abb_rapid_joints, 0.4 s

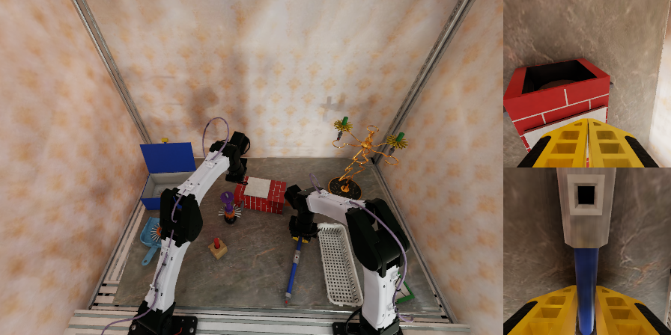R joints 27 116 77 -57 -2 45, 301 -143 18, -10 -2 -100, -31 -95 5, 14. L joints -19 136 134 -65 -2 -99, 511 101 139, 37 -12 -92, 90 -20 39, 0. Camera -86 24 823, 69 3 -72, 4 -100 -1
T_ROB_R: MoveAbsJ [27.2,116.0,77.3,-56.6,-1.6,45.4], vmax, fine, tool0;
T_ROB_R: g_MoveTo 13.9;
T_ROB_L: MoveAbsJ [-18.7,136.1,133.7,-64.9,-1.9,-99.1], vmax, fine, tool0;
T_ROB_L: g_MoveTo 0.0;

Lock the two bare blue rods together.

T_ROB_R: MoveAbsJ [27.2,115.9,77.3,-56.6,-1.4,45.6], vmax, fine, tool0;
T_ROB_R: g_MoveTo 0.0;
T_ROB_L: MoveAbsJ [-18.4,137.9,134.9,-64.2,-0.5,-99.4], vmax, fine, tool0;
